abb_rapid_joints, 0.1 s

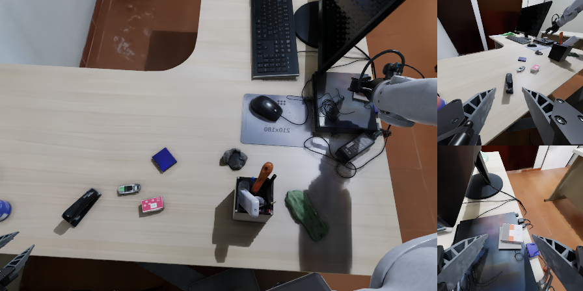R joints 21 -25 -79 -83 141 -11 -18, 442 -566 92, 55 -38 -74, -57 -82 0, 82. L joints 125 -33 -112 -77 -38 -13 -68, 312 398 126, 54 -69 -48, -79 -61 0, 49. Camera 104 10 836, 38 -13 -92, -32 -95 0
T_ROB_R: MoveAbsJ [21.2,-25.2,-78.8,-83.4,141.5,-11.5,-17.6], vmax, fine, tool0;
T_ROB_R: g_MoveTo 81.8;
T_ROB_L: MoveAbsJ [125.1,-32.7,-111.9,-77.2,-38.1,-12.9,-68.2], vmax, fine, tool0;
T_ROB_L: g_MoveTo 49.4;

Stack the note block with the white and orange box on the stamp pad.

T_ROB_R: MoveAbsJ [19.4,-25.9,-77.9,-82.2,142.2,-11.8,-16.9], vmax, fine, tool0;
T_ROB_R: g_MoveTo 82.4;
T_ROB_L: g_MoveTo 49.7;
